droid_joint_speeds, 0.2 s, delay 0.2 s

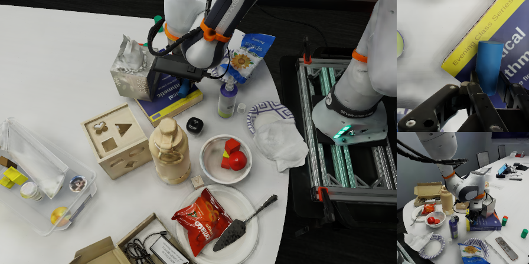R joints -13 16 1 -141 6 157 85, 469 -99 64, 0 4 -100, 97 -25 -1, 28. Camera 398 478 848, 2 -45 -89, -100 -5 0

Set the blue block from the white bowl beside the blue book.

[0.00, 0.02, 0.00, 0.01, 0.00, 0.02, 0.00, 0.95]
